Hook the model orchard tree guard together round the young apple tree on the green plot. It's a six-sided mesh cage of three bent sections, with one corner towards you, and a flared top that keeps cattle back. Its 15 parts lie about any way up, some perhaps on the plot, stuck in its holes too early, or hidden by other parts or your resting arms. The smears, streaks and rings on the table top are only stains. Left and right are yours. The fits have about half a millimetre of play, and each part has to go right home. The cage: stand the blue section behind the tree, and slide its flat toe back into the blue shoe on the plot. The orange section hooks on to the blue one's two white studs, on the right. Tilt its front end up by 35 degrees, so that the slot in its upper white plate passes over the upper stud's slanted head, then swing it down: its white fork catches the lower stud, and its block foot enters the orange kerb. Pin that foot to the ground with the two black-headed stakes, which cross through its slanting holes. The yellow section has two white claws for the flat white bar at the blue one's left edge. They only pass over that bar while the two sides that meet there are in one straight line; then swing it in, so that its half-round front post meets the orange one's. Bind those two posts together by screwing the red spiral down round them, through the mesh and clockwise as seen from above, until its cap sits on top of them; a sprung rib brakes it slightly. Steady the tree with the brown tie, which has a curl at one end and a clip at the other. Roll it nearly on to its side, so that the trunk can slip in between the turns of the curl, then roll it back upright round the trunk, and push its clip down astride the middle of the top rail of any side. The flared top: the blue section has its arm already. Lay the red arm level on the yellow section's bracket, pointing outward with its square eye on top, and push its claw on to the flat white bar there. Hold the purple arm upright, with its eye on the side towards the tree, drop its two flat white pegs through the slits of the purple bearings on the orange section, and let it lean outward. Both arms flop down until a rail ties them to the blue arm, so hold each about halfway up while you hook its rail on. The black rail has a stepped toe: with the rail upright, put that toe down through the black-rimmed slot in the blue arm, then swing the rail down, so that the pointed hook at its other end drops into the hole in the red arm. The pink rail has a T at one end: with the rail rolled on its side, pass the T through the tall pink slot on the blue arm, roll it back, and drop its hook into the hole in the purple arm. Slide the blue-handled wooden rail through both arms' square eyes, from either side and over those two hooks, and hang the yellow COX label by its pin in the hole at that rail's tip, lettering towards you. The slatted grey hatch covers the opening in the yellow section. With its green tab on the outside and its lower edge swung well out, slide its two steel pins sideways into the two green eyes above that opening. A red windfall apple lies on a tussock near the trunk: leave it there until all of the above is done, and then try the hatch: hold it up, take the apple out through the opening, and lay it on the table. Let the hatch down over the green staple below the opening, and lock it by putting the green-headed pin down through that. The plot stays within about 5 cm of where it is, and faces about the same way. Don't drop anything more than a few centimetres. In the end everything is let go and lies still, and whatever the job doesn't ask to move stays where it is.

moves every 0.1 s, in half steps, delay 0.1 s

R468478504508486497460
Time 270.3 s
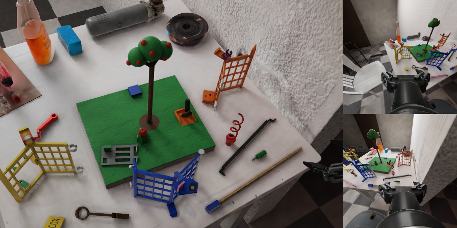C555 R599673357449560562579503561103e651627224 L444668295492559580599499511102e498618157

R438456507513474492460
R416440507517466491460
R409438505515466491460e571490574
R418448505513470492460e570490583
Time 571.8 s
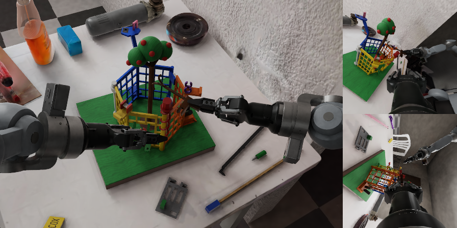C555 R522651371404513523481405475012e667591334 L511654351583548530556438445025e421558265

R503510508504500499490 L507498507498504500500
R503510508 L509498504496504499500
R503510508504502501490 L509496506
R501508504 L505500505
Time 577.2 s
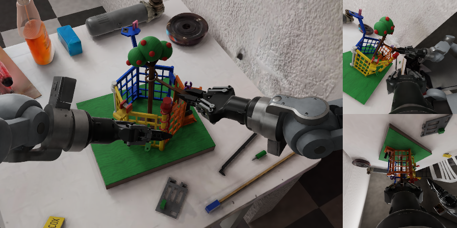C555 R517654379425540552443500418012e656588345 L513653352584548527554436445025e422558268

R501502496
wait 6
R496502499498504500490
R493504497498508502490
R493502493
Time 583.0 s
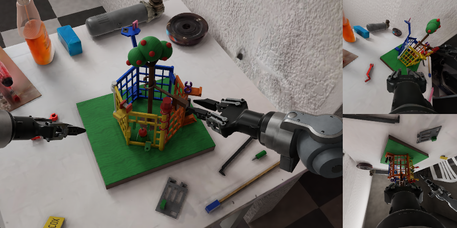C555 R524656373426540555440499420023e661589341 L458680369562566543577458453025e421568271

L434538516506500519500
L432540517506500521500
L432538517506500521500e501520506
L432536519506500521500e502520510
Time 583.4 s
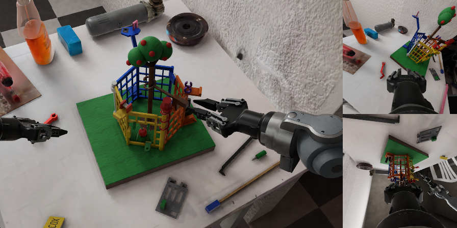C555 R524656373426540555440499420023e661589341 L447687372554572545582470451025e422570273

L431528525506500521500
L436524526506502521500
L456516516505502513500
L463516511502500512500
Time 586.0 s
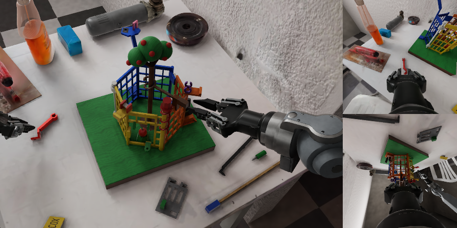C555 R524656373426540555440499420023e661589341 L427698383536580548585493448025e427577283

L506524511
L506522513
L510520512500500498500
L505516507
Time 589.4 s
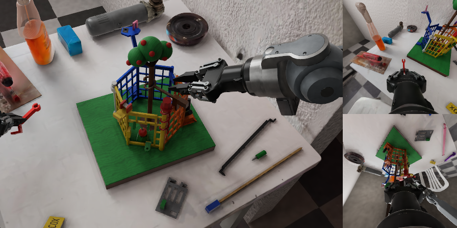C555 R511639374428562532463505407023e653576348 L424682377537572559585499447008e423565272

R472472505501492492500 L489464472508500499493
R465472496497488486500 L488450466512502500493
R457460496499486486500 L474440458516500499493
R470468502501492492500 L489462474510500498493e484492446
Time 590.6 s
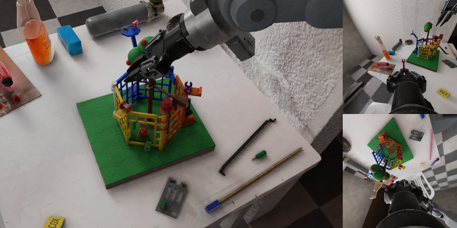C555 R486631369441580510486502401023e620554359 L413657358540554574582515445008e415561238

R434518508495498495500 L474472478524508508493
R437524501495500495500e417478501 L468478480522506508493
R435526500495500497500e416474495 L469478477520506510493e496530456
R434526508498500498500 L471474477521506514493e498532447
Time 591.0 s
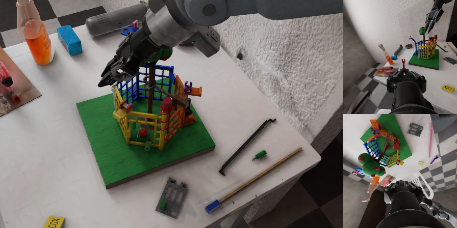C555 R473636368443582506488499401023e604550360 L408652353542544580577529443008e414565230

R439526509496502499500 L472472479521504514493
R464516505 L493474475520502521493
R489504504e480476490 L513472469523502526493
Re487466486 L552482472520502523493
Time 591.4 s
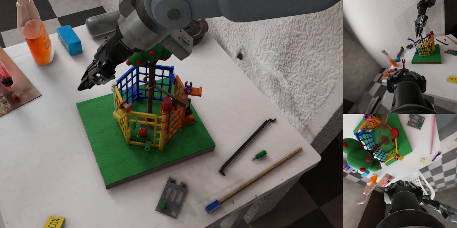C555 R465640369443582504487496401023e594550359 L406648347537538585569549447008e416574215

R501496506 L571490479516500519493e537598383
R501498504 L582486483515500517493
L578484483516498519493
Re492480491 L578486481514498522493
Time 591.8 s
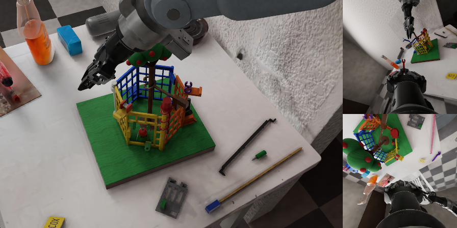C555 R466640369443582505487497401023e593546358 L418649341530536588560565453008e424590194

R498496500e490478490 L576486482512498520493
R498496502 L576486482512496520493
L576488480514494522493
L572490481512496520493
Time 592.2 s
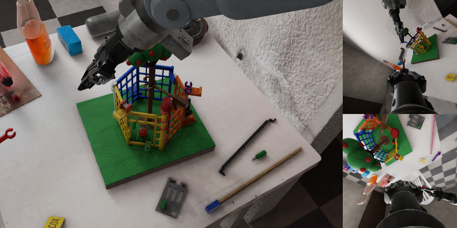C555 R466640369443582505487497401023e592544357 L434648336519532593548579462008e437602179

L572492483512494520493
L573490487513490524493
Re495486493 L569494489509494517493
Re495484493 L567496512511494514493
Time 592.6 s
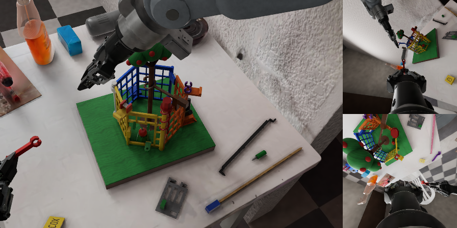C555 R465639369443582505487497401023e591544357 L445647334511528595538587470008e444607174

L558506530512490520493
L567506534510492519493
L562504539509492517493
L561506546511492516493
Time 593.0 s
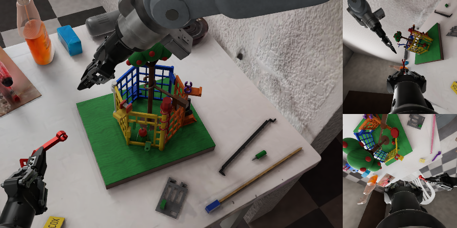C555 R465639369443582505487497401023e591542356 L457649342498521598525595481008e443614179

L562508550511492516493
L540506531506494509493
L538508530506494509493
L542510541509490517493e548596540
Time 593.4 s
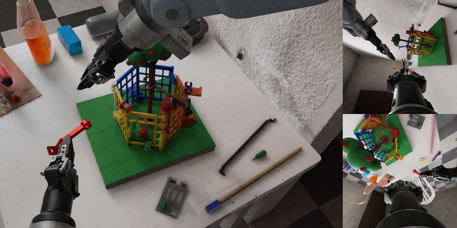C555 R465639369443582505487497401023e591542356 L464650348491515599517598487008e444625187

L551516545511490514493e567606543
L532514531506494509493
L525514524503494508493
L521508525506492509493e559556520
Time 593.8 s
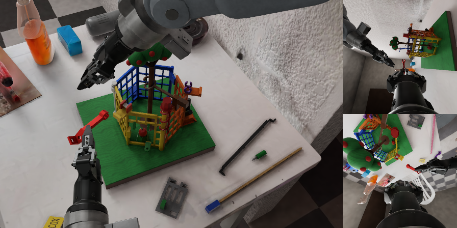C555 R465639369443582505487497401023e591542356 L472651355485507599508599494008e454640193

L527512524505494507493e572556513
L517514517503496506493
L513512514501496504493
L508506513501496504493e552528505
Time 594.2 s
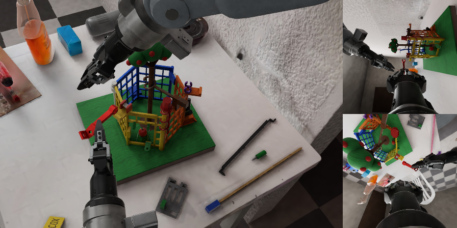C555 R465639369443582505487497401023e591542356 L477652358481503598503600497008e464648196

L510506512503498504493e561528499
L505510507
L503508508500496502493
Re497492494 L508504509e543518502
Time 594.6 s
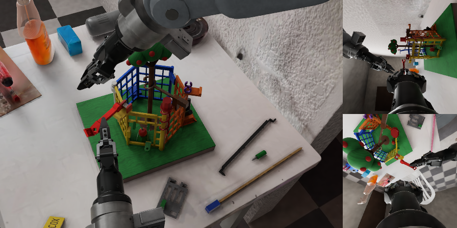C555 R465639369443582505487497401023e591542356 L479653361480501598501600499008e473653197

Re497492494 L508506509500498502493e551518501
L501508504
L498508502
L498504500
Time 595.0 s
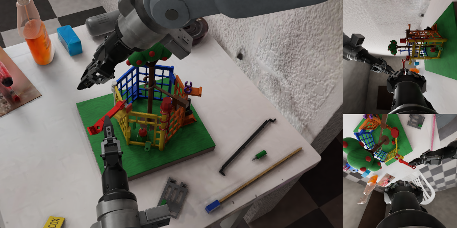C555 R465639369443582505487497401023e590541355 L480653361479501598500600499008e477654197

L498504500
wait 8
L500508500
L500512500
L502512500e530506496
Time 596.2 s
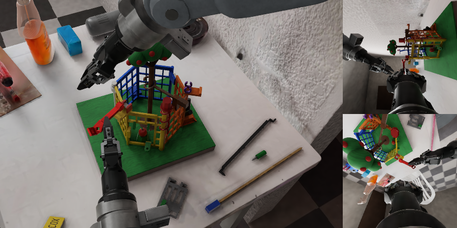C555 R465639369443582505487497401023e590541355 L480655361479501598500600499008e479655197

L502512500e536508495
L498512498
L498508498
L500506500
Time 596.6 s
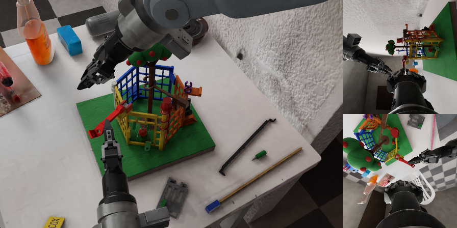C555 R465639369443582505487497401023e590541355 L479657361479501598500600499008e482655196

L500510500
L502506500e514502499
Le514502499
hold
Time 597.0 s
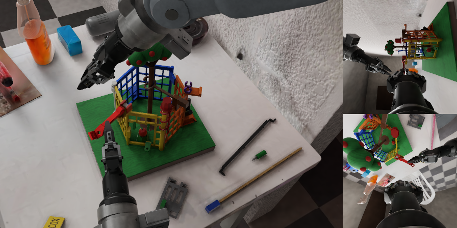C555 R465639369443582505487497401023e590541355 L480658361479501598501600499008e483655196

hold
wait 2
L500500500498500500493
L500500500496502503493
hold
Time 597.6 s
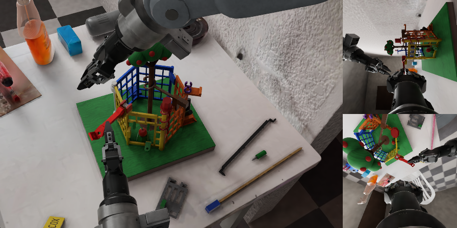C555 R465639369443582505487497401023e590541355 L480658361479502598500600498008e483655196

hold
hold
hold
hold
L498498500
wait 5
L500500502
L503500506
L505500507
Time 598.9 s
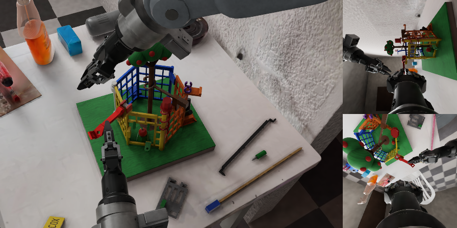C555 R465639369443582505487497401023e590541355 L480658362480502598499600498008e483655196

L507502507
L507504507
L507504507
L507504507
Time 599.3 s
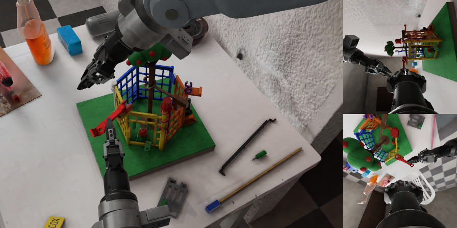C555 R465639369443582505487497401023e590541355 L481658363480502598499600497008e483656198

L508504509
L505502505
L503500504
hold
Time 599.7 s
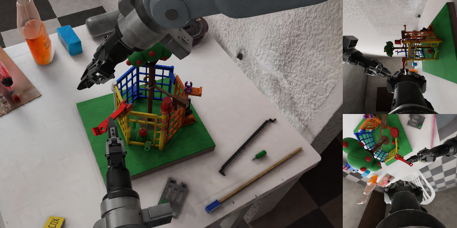C555 R465639369443582505487497401023e590541355 L481658364480502598499600497008e483657199

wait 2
L505500503
L507500505
L507500507
L507500507
L505500503
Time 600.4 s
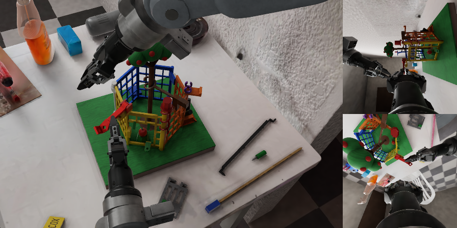C555 R465639369443582505487497401023e590541355 L482658365480502598499600497008e484657200

hold
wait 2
L502500500500500500514
L500500500500500500513
L500500500500500498511
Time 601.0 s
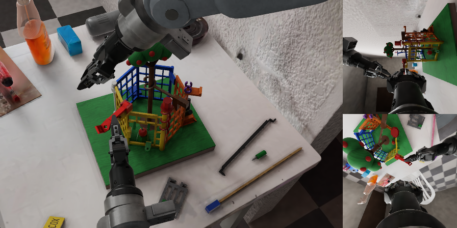C555 R465639369443582505487497401023e590541355 L483658365480502598499600497018e484658200

hold
hold
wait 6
R530496496507496503500 L504500487
R560492493511492504500 L505500475
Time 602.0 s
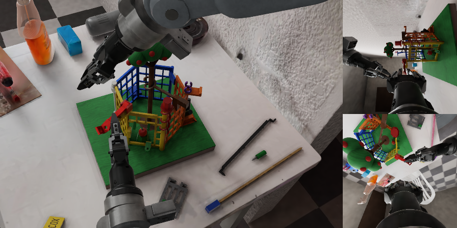C555 R467639369442581506488499401023e594540355 L483658365480503598500600497020e484657199

R578492492513492502500 L506500466
R575492488513492502500 L504498467
R575492486513490502500 L506498466
R577494488513490502500 L506498466
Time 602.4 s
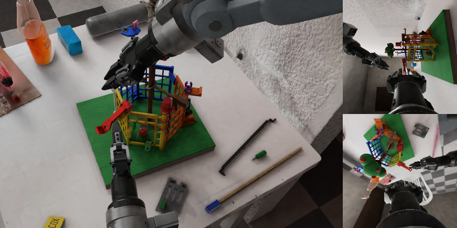C555 R483636368440579511495510401023e609537353 L485658357480503598501600497020e485654193

R576502494510490500500 L502498479
R577512498510488498500 L501498492e513498492
R574514503510488498500e572514491 Le514502497
R572518507510490498500e570518491
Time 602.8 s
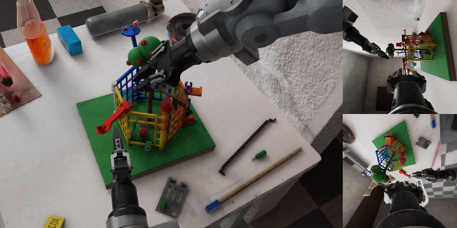C555 R496638369439579512503517402023e621536351 L485658356480503598500600497020e486653191

R571524509508490497500
R571526509507488495500
R570524514509486494500
R570524514509486492500
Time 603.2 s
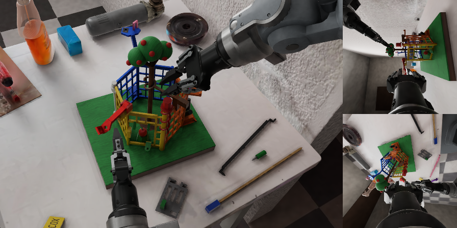C555 R512643372441580512514525404023e633539348 L485658355480503598500600497020e486653190

R570524514507488493500
R567528512506488491500e546516485
R567534510504486489500e541518488
R563536509504486489500
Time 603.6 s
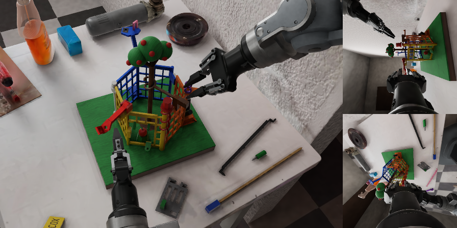C555 R524648373445583510525527407023e640540345 L485658355480503598500600497020e486653190

R563540513504488489500
R559542511504490489500
R559546511504490489500
R559546509504488487500
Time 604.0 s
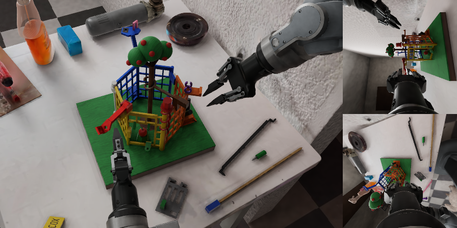C555 R536657375451587508536528411023e643541344 L485658355480503598500600497020e486653190

R561548509503488485500
R559546509503488483500
R559546509501488484500
R559548509501486484500e493508507
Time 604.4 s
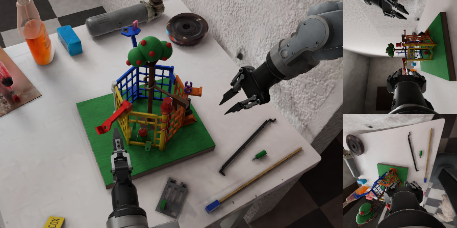C555 R548666377460592506547526416023e643541345 L485658355480503598500600497020e486653190

R561550509503488481500
R557550512501488482500
R554552514500488480500
R555552520502488479500
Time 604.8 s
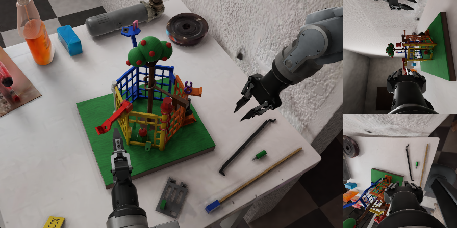C555 R559675380473596504558520421023e639542347 L485658355480503598500600497020e486653190

R552552519501488482500
R553554523501490482500
R549550523501490482500
R531532513500492488500
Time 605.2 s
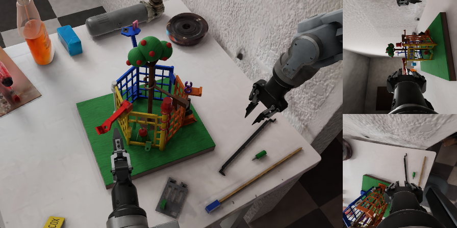C555 R570686384486599503567512427023e632544351 L485658355480503598500600497020e486653190

R527526511500494490500
R526526509500494490500
R526526509500496490500
R522522508501496492500
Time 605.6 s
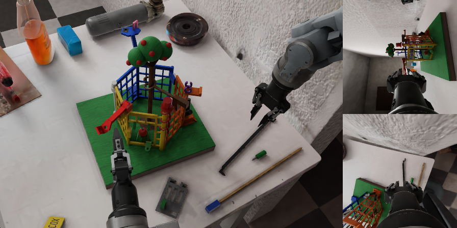C555 R574690386492600503570508429023e629545353 L485658355480503598500600497020e486653190

R518518507501496492500
R515514503499498494500
R511512504499498496500
R511512504499498496500
